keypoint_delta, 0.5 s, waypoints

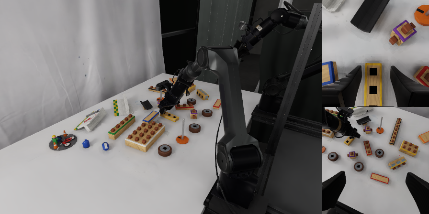R 336 210 914, -66 74 13, 19 0 98, 100. L 23 460 846, -37 86 34, 66 -2 75, 49. Camera 497, 0 47 88, 100 0 0

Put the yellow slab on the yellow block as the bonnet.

R500500500 L495513501495502494502501500
